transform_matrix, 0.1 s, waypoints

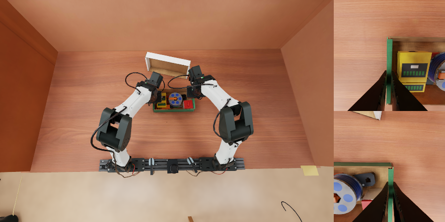R 399 -138 49, 20 1 -98, 1 -100 0, 9. L 367 104 51, 20 0 -98, 1 -100 1, 9. Camera 39 25 878, 30 0 -95, -1 -100 0
right matrix: 0.980 0.011 0.198 0.399 0.010 -1.000 0.006 -0.138 0.198 -0.004 -0.980 0.049; gripper: 0.009
left matrix: 0.980 0.013 0.199 0.367 0.014 -1.000 -0.003 0.104 0.199 0.005 -0.980 0.051; gripper: 0.009

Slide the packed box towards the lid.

right matrix: 0.979 0.008 0.205 0.421 0.004 -1.000 0.022 -0.138 0.205 -0.021 -0.978 0.051; gripper: 0.000
left matrix: 0.974 0.005 0.226 0.391 0.010 -1.000 -0.023 0.102 0.226 0.025 -0.974 0.060; gripper: 0.000
